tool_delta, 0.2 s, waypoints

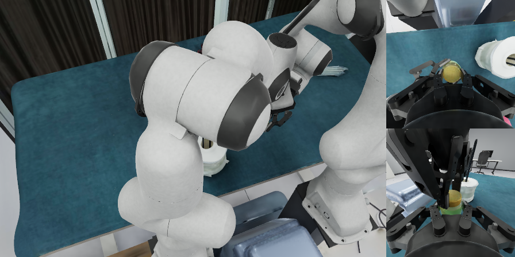R 215 949 645, -64 35 -69, -74 -2 67, 53. L 216 915 643, 0 100 0, -97 0 -26, 43. Camera 1055, 0 84 55, 100 0 0

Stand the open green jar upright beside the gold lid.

R500500498499501503460 L496499498501500442460
